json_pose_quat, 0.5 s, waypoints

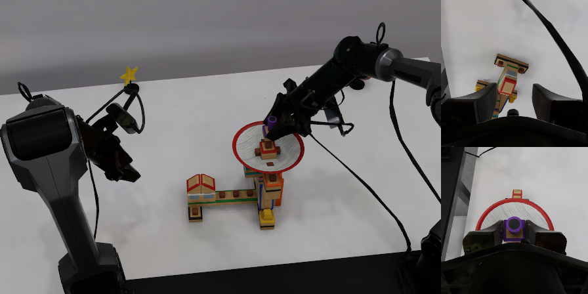R 289 -41 246, -1 65 -76, 100 1 0, 30. L 276 256 177, 11 -54 -83, 94 33 -9, 43. Camera -489 151 1047, 68 -7 -73, -11 -99 0
{"right": {"position": [0.289, -0.041, 0.246], "rotation": [0.248, -0.659, -0.667, -0.245], "gripper": 0.030}, "left": {"position": [0.276, 0.256, 0.177], "rotation": [0.207, 0.542, 0.789, -0.200], "gripper": 0.043}}

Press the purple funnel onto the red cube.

{"right": {"position": [0.290, -0.040, 0.231], "gripper": 0.000}, "left": {"gripper": 0.044}}
